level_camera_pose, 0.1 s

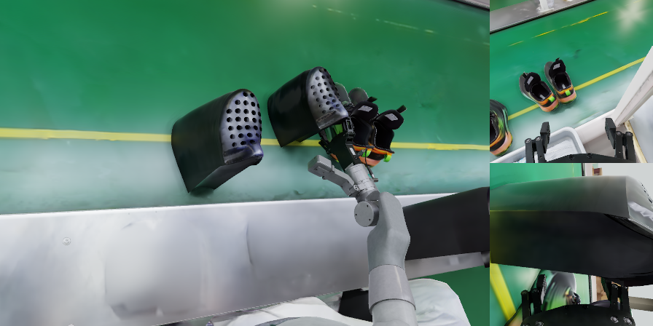R 733 851 502, -20 29 94, 0 -96 29, 70. L -245 570 61, 14 57 81, 98 4 -20, 70. Camera 926, 46 82 34, 87 -49 0
R683713376480529594500404529070 L439643265514557581598504480070

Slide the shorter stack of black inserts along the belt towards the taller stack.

R682714379479528594501404529070
